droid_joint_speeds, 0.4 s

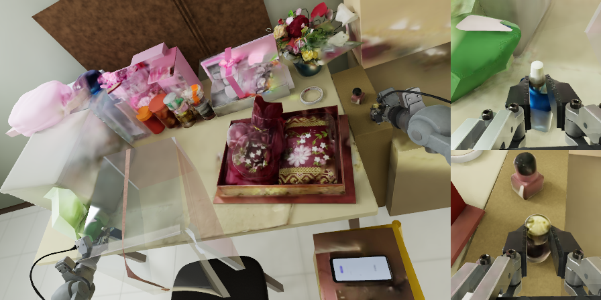R joints -1 47 -39 70 80 -28 16, 783 -244 55, 77 14 -62, 18 -98 0, 22. L joints 33 -5 29 -56 -96 -2 19, 525 805 80, 85 22 -48, 25 -97 0, 15. Camera 147 -38 862, 59 32 -75, -2 -92 -40

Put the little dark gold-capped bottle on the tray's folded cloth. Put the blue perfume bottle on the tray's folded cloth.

[0.00, 0.00, -0.01, 0.00, 0.00, 0.01, 0.00, 1.00, 0.01, 0.00, 0.00, 0.00, -0.02, -0.01, 0.00, 1.00]
